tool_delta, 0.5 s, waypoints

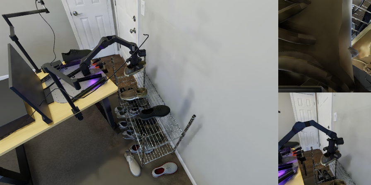R -50 850 1039, -4 100 -2, 70 1 -71, 6. Camera 818, 0 76 65, 100 0 0

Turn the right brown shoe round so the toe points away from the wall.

R501499499498499378494
